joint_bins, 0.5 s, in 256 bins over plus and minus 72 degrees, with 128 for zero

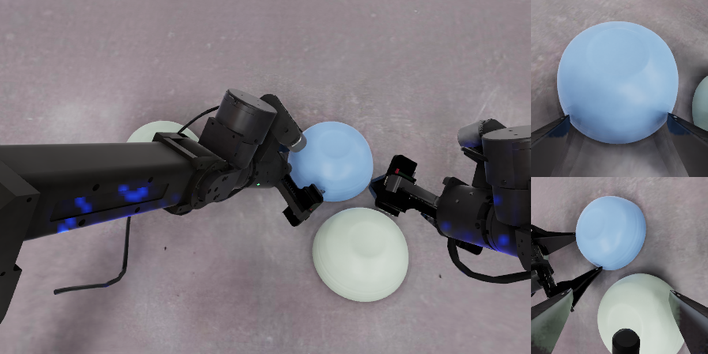R joints 18 78 46 -17 -13 37, 329 -152 113, 52 41 -75, -10 -85 -52, 88. L joints -34 121 74 2 16 17, 414 -32 27, 39 -60 -69, -84 -55 0, 88. Camera 79 4 604, 49 3 -87, 5 -100 0

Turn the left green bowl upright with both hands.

122 140 144 114 121 103 255 129 119 124 122 129 128 255
